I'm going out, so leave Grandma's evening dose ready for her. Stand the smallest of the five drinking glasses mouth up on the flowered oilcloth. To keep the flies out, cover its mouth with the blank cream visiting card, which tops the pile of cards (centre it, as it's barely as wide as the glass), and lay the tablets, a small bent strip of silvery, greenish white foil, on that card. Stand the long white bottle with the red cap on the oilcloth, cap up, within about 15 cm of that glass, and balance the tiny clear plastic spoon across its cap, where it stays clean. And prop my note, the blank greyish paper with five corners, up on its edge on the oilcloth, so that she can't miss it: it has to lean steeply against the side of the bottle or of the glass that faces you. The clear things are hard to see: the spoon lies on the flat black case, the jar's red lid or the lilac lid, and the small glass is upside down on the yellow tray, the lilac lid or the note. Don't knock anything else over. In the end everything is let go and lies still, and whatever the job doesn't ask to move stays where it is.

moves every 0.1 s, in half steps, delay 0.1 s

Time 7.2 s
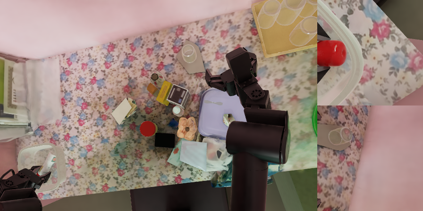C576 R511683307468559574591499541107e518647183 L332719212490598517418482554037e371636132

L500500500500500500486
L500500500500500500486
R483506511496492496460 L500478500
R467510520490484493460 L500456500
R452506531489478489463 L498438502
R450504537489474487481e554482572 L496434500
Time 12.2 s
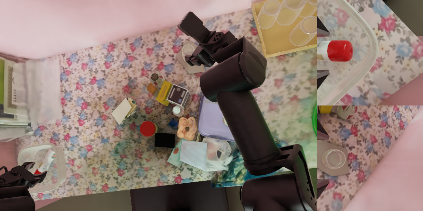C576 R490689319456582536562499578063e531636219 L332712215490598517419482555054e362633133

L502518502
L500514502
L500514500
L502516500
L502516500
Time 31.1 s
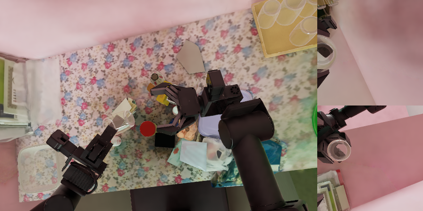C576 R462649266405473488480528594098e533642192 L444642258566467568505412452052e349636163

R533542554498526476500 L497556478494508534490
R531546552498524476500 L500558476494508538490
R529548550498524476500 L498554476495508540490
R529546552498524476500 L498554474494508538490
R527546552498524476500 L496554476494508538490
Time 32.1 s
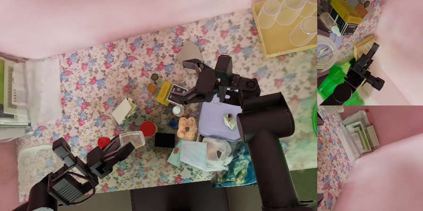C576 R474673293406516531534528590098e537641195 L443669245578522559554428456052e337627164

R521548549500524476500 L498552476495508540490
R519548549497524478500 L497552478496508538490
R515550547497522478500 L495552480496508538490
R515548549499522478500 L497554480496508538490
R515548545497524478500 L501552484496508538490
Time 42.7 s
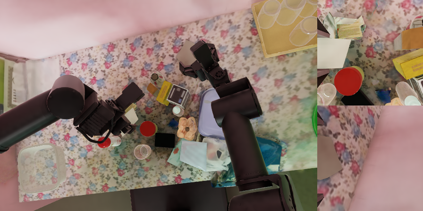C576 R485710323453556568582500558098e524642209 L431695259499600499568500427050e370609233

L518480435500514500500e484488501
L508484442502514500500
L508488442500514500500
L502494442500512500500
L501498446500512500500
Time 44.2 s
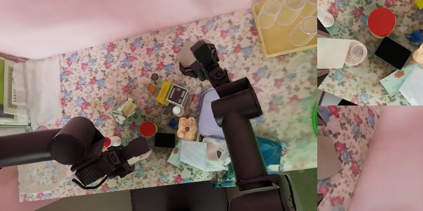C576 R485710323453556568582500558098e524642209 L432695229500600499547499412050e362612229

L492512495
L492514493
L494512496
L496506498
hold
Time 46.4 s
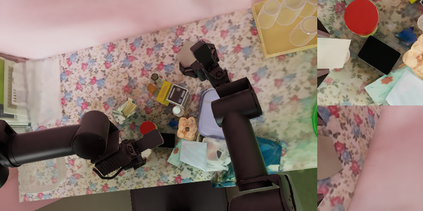C576 R485710323453556568582500558098e524642209 L439705234500600499547499412050e372615230

hold
hold
L502500500500500500514
L502500500500500500513
L500500500500500500509
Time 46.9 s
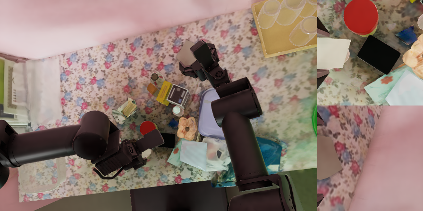C576 R485710323453556568582500558098e524642209 L440705234500600499547499412056e372616230

hold
hold
hold
R496512506
R491524509
R485526513
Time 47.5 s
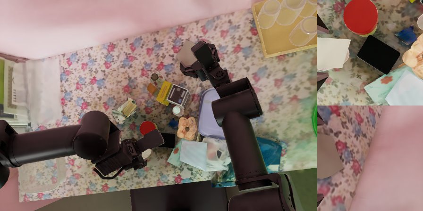C576 R486712324453556568582499557098e524642210 L440705234500600499547499412061e373616230

R483522515502500502500
R485520515
R485518511
R489508509
R489506509
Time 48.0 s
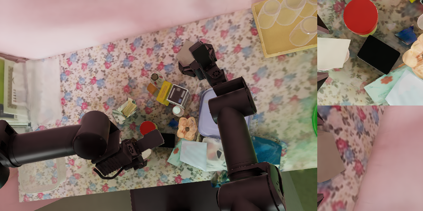C576 R484717326453556568582500557098e519641216 L440705234500600499547499412061e373616230

R489508509
R488508507e496490524
R490508507e496488526
R495510508
R495508508
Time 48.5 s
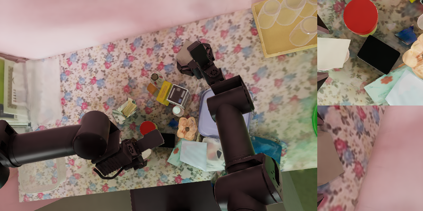C576 R482720328453556568582500557098e517639221 L440705234500600499547499412061e373616230

R492502505
R492498503
R494498502
R494498502
R494498502
R494498502
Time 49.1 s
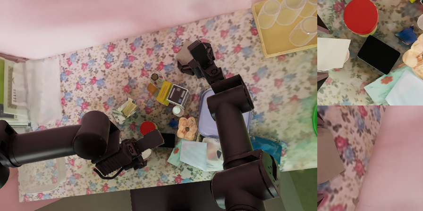C576 R482721329453556568582500557098e515638223 L440705234500600499547499412061e373616230

R496498500
hold
hold
R500504498
hold
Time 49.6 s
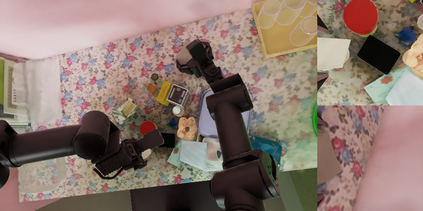C576 R481720329452555568582500557098e515638223 L440705234500600499547499412061e373616230

hold
hold
hold
R500498500500500500476
R500498500500498500476
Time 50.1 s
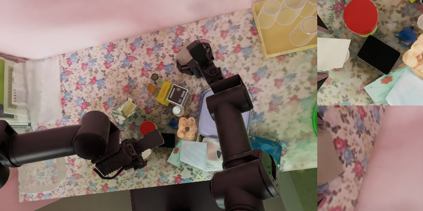C576 R481720329452556568582500557096e515638223 L440705234500600499547499412061e373616230

R502500500500500500481
R504504498500500498492
R504504500500500498492
R502502500500500500492
hold
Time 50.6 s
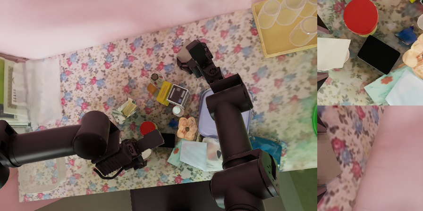C576 R481720329452555568582499558082e515638223 L440705234500600499547499412061e372616230

hold
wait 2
R500478496 L500478500
R498456496 L500456500
R485422481502486500490 L489428511
R472404464504472500490 L479410519
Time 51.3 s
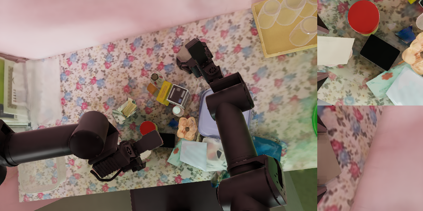C576 R480715328451557567581500559082e520639218 L439699233500600498547498412061e371613231

R469412460506470500490 L468428526
R469432458504474500490 L464452528
R469438460502474500490 L462462524
R480456475502484500490 L477472517
R480460473504482500490 L471480518e478468505
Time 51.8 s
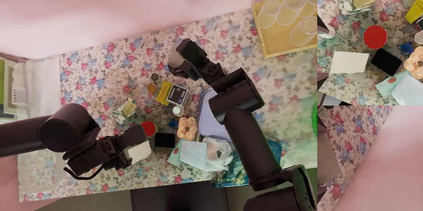C576 R474697318438556555566499575082e533638210 L432685237500600499547499412061e363605233

R469456458504474500490 L461482520e472464502
R472456462504474500490 L458482525
R471460458506470500490 L454484525
R467460450508464501490 L444486528
R464464444508462501490 L438490534
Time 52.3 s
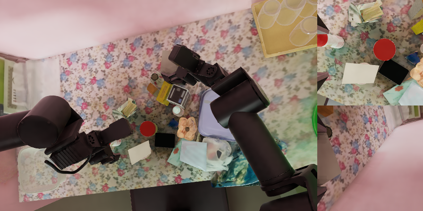C576 R467688308427554541547496588082e540636209 L422682241500600499547499412061e356598232

R464470442508462499490 L438494532e461464487
R464474440510462501490 L438498530e463458490
R464474440512462501490 L432496536
R464480440512462501490 L434498534
R462482439514462503490 L436502530
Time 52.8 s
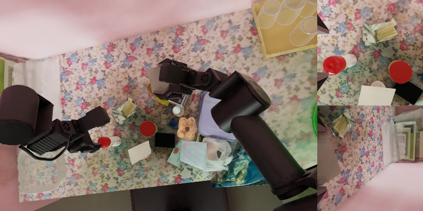C576 R458683292417552518515489598082e544633209 L406681249500600499547499412061e346592228

R464486440516464503490 L438504528e471464486
R466490438516464501490 L440504526e475458488
R466492436516464501490 L438502530
R464492438518464503490e490506499 L444502528
R466494438520466503490e488508497 L452504523
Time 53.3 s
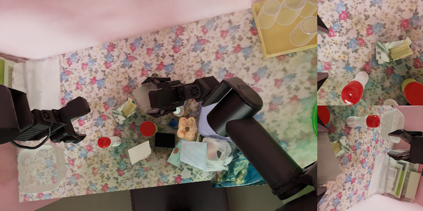C576 R450681276414550497483476596082e544632210 L392683256500600499547499412061e339586223

R462494435520468503490 L457506521
R462498431522468501490 L459506519
R460496433524468504490 L459504517
R460496435526468504490 L465502518e492480495
R460496437526470502490 L467502518e494482498
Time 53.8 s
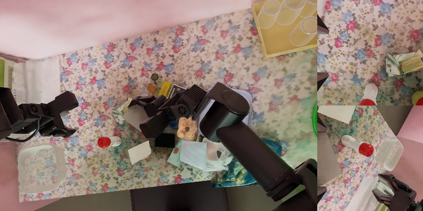C576 R442681260416552483458458581082e543634209 L382684260501600499547499412061e336583220

R458498437528472500490 L469502518
R458498437530474500490 L471502514
R456500437532478500490 L475502512
R456504435532480498490 L475500512
R456508433532482494490 L479500513
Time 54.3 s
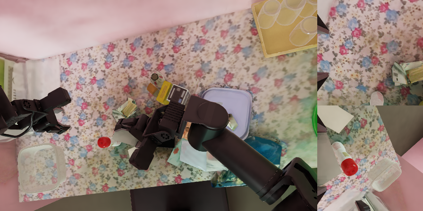C576 R433683246422559481441441556082e541635208 L376685263500600499547499412061e334580219

R454508437533484492490 L479500511
R450512439533486490490 L488500507
R450516441531490490490 L494500506
R449522445531492486490 L498500504
R449528451529494484490 L498500504
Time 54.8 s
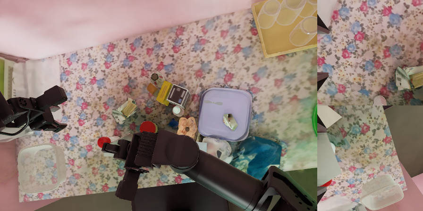C576 R422691232433574496428436527082e535640202 L373685264500600499547499412061e334580219

R449530459527498482490
R452534467527500480490e440528466
R456532473525502478490
R461534479523504477490
R465532486522506475490
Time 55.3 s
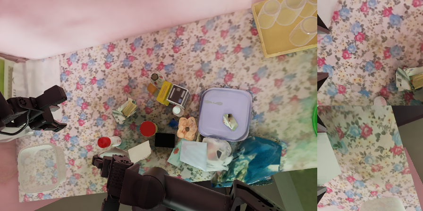C576 R413699228448584516417446514082e523645196 L372685264500600499547499412061e334580219

R471530490520508473490
R470526492515506479490
R474524492511504485490
R480524499505502492490e467502512
R480518499e481500519
